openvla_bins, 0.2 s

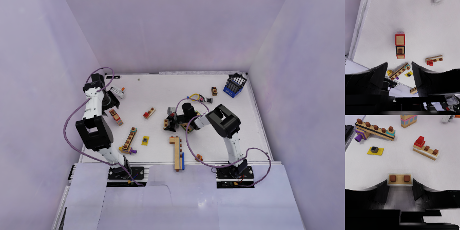R -43 63 1050, -95 15 26, 1 -84 54, 63. L -370 -27 959, -18 30 94, 75 -58 32, 70. Camera 953, -2 -51 -86

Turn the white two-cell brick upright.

128 128 128 128 128 128 69 128 128 128 128 128 128 219
